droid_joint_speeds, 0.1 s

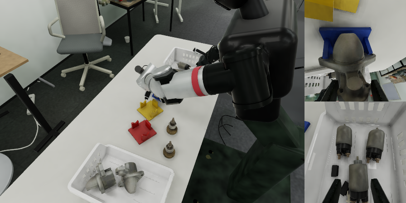R joints 13 -30 -18 -95 117 -39 51, 253 -439 90, 61 8 -79, 12 -99 0, 49. L joints -79 16 -79 -43 115 32 -10, 409 -116 127, 7 -66 -75, 99 -7 16, 52. Camera 41 691 913, 31 -61 -73, -89 -45 0

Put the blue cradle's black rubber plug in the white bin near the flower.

[-0.03, -0.02, 0.02, 0.00, -0.02, -0.01, -0.01, 0.46, 0.00, 0.00, 0.00, 0.00, 0.00, 0.00, 0.00, 0.88]
